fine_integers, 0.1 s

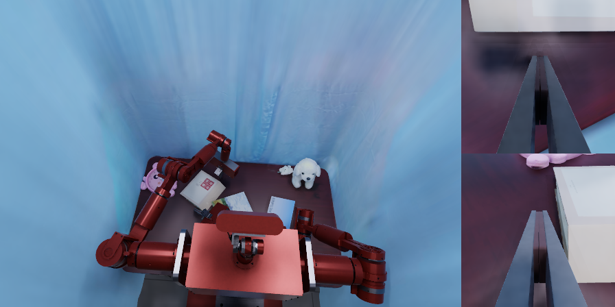R 289 225 34, 47 73 -49, 84 -54 -1, 0. L 498 120 32, 0 11 -99, 54 84 9, 0. Camera -140 38 1222, 55 3 -83, 7 -100 1
28866,22492,3391,-20731,-11211,-12105,0,49766,11985,3194,-8729,-29786,-1577,0

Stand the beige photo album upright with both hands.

29866,21864,3127,-20733,-11218,-12098,0,48681,12571,2736,-8604,-29845,-1524,0
